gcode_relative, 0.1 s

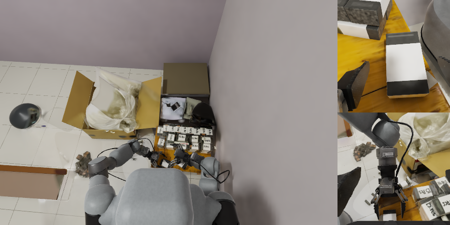R 303 -6 352, 37 77 -51, 90 -43 1, 99. L 290 20 38, -26 -72 -64, -94 34 0, 79. Camera 47 -34 1469, 43 2 -90, 1 -100 -1

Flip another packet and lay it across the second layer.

T1 G91 G1 X0.0 Y0.0 Z0.0 A0.0 B0.0 C0.0 S100.4
T2 G91 G1 X-0.6 Y-1.3 Z-2.5 A0.0 B0.0 C0.0 S78.4
